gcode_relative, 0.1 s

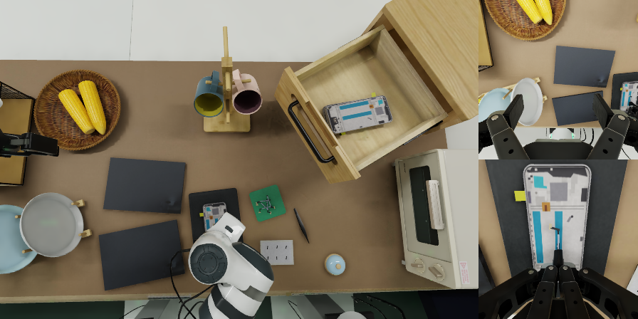R 354 68 32, -1 0 -100, 10 -99 0, 1. L 571 412 355, 3 0 -100, 0 -100 0, 88. Camera 468 28 873, 16 -4 -99, -2 -100 3

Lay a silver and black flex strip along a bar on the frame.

T1 G91 G1 X-0.5 Y-0.4 Z-2.4 A0.0 B0.0 C0.0 S0.0
